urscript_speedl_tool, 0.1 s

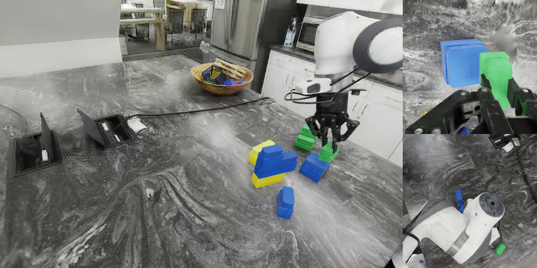R 396 379 504, 21 95 -25, 60 -32 -73, 23. Camera 497, 3 57 82, 100 -5 0

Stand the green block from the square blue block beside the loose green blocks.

speedl(in_tool([0.004, -0.058, -0.022, 0.08, -0.08, 0.39]), a=5)
rq_move(255)
